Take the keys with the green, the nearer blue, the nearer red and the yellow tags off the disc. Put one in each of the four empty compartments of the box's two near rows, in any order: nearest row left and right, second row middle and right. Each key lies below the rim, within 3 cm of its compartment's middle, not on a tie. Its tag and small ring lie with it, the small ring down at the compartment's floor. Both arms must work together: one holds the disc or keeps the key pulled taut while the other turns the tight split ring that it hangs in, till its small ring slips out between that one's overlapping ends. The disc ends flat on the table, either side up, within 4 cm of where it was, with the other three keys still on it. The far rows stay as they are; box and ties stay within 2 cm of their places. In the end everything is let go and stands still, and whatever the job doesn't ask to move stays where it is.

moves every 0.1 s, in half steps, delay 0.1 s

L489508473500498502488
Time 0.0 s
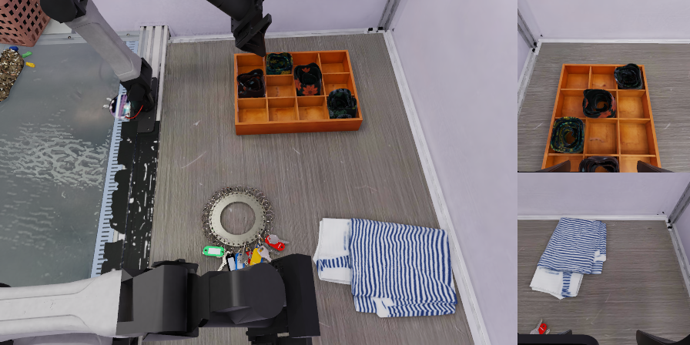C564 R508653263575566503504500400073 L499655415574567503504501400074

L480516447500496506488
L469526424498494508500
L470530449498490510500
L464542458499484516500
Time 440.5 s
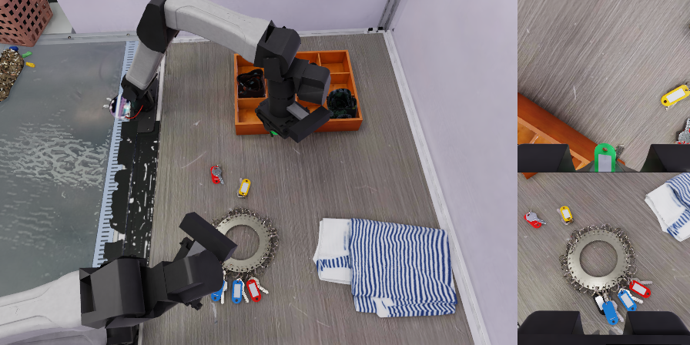C564 R469676281534583544578500438010 L503682374507599489424498435020

L515478563498444494490
L517480567498444494490
L519490575500444496490
L520498581502444498490
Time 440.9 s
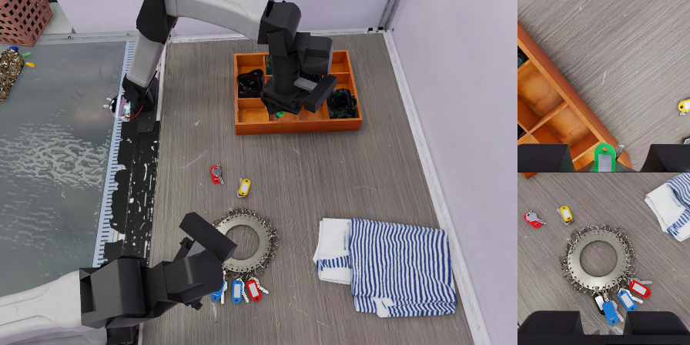C564 R469676281534583544578500438010 L505678385511599489444497417020

L522506587504444498490
L524508589504444498490
L517506559504460498490
L520506553504464498490
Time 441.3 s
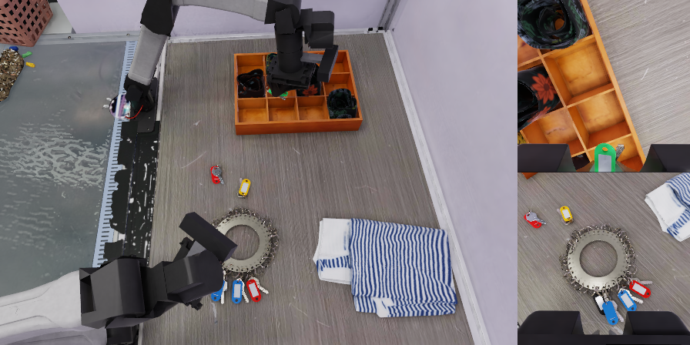C564 R469676281534583544578500438010 L507678399513599493469497405020

L520508547504466498490
L522510547504466498490
L520510537504474498490
L522510537504476498490
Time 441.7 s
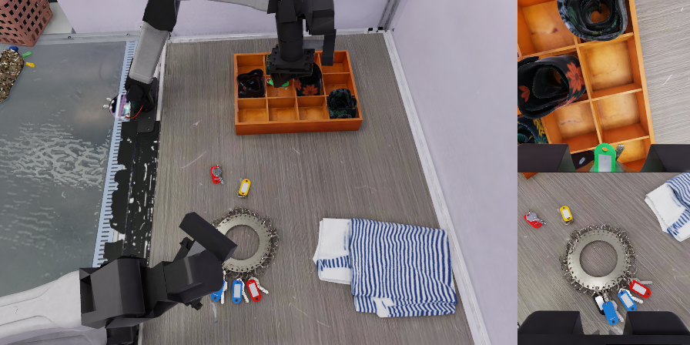C564 R469676281534583544578500438010 L508678405514599495483497402020

L523512529504478498490
L525512529504480498490
L525514529504480500490
L523516527504482500490
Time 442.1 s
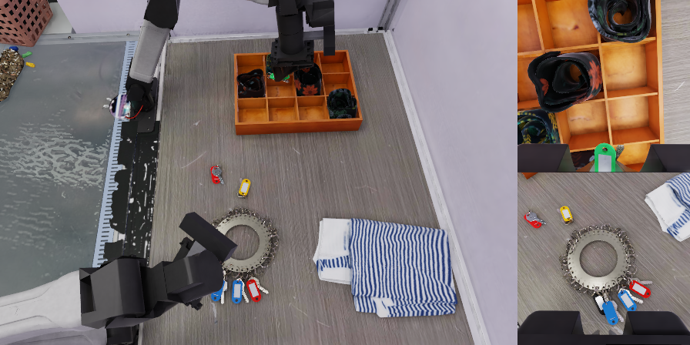C564 R469676281534583544578500438010 L509678410515599496491498400020

L521516525504484502490
L517516525504484502490
L517516525504484502490
L513516521504486502490
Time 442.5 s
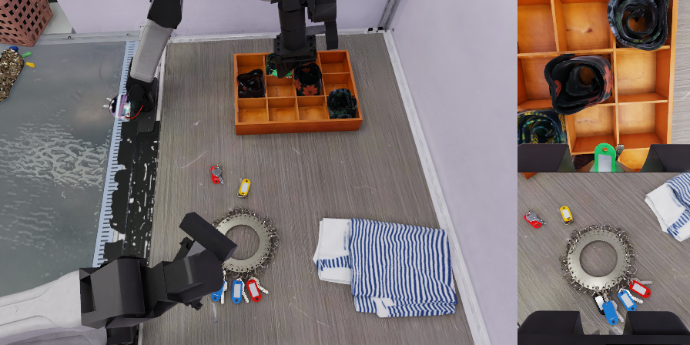C564 R469676281534583544578500438010 L510678413515599497497498400020

L513514515504490502490
L514514509504492502490
L514514507504494502490
L514516507504494502490
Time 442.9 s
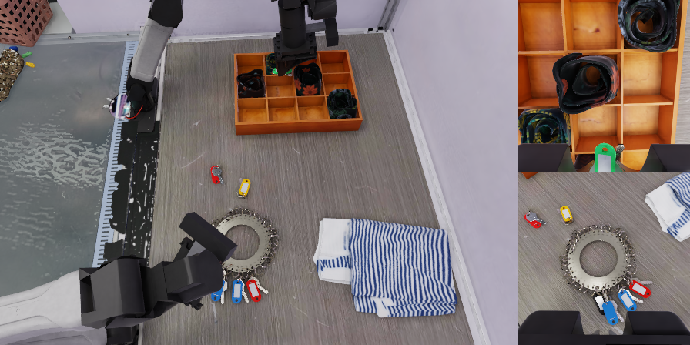C564 R469676281534583544578500438010 L510678414515599498500498400020

L512516507504494502490
L512516507504494502490
L512516507504494502490
L512516507504494502490
L512516507504494502490
L512512505504496502490
L510506504
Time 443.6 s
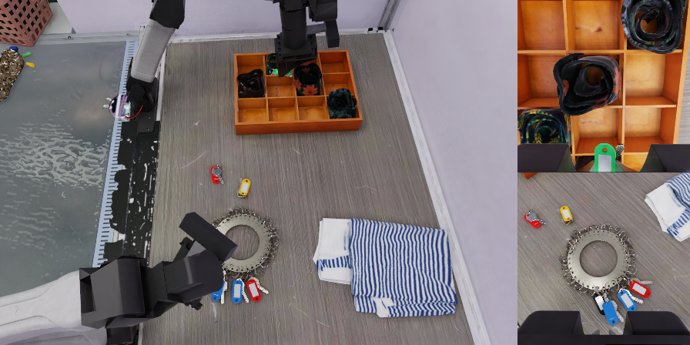C564 R469676281534583544578500438010 L511680414514599499502499400020

L506500502
L504498500
L502498500
L502498500
L502498500
L502498500
L502498500
L502498500
hold
L502498498
L502498500
L502498498
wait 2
L502516502500500494490
L500536506500502490490
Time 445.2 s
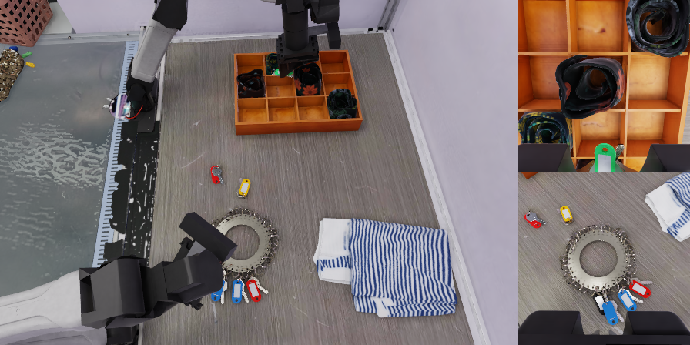C564 R469676281534583544578500438010 L512680415514599500502500400020

L496554508501502488490
L496550510501502484490
L510534510501502480490
L518524509501502480490
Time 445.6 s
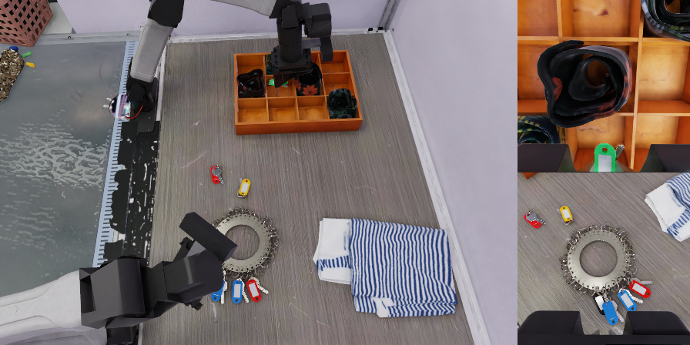C564 R469676281534583544578500438010 L508691415513599500503500400020

L522522507501504482490
L514526505501504486490
L508526504500504490490
L504524504500504492490
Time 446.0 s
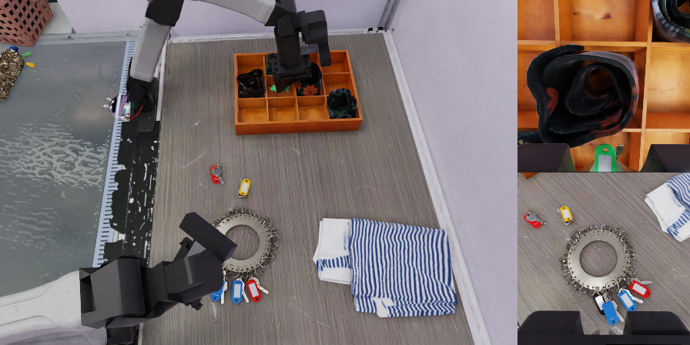C564 R469676281534583544578500438010 L510697416518598500503500400020

L504516502500504492490
L502516504500504494490
L500514504
L498512504
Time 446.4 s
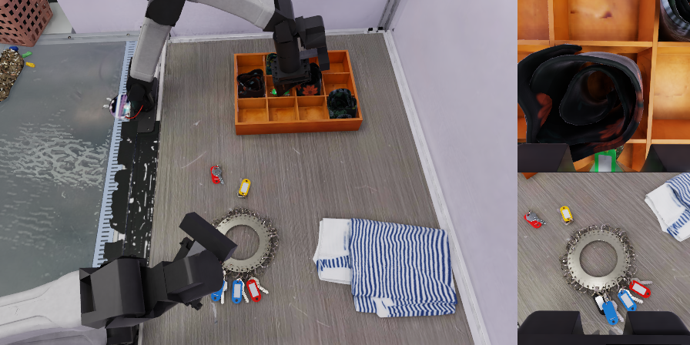C564 R469676281534583544578500438010 L511701416520598501503500400020

L496516502
L494518502
L492520502
L492516502
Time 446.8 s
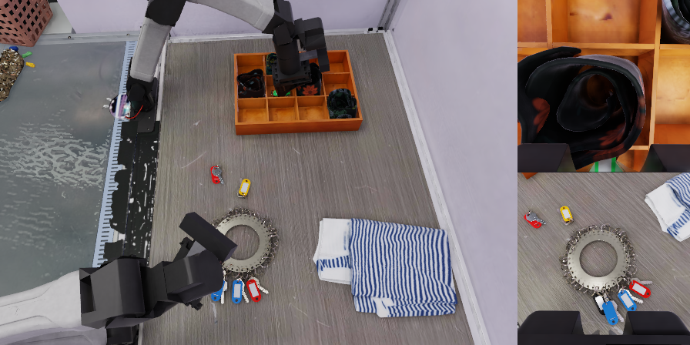C564 R469676281534583544578500438010 L512703416522598501503500400020

L492512502
L490510502
L490510502
L490510502
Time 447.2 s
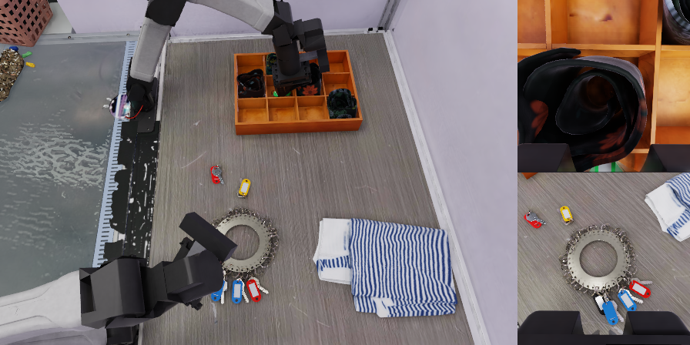C564 R469676281534583544578500438010 L512703416523597501503500400020

L488510501
L488510501
L488510501
L488510501
L488510501
L488508501
L494504502
